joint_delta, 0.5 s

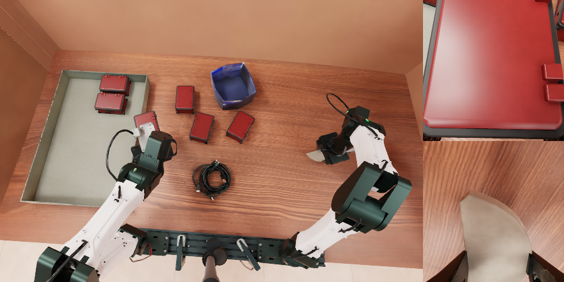R joints -21 117 84 -59 -2 48, 345 -383 44, -2 4 -100, -94 -35 0, 45. L joints -18 71 41 -25 -26 -31, 314 226 130, 63 26 -73, 37 -93 -1, 72. Camera 74 20 893, 33 1 -94, 7 -100 1

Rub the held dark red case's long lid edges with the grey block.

R504509473542508508455 L544573556477471426458
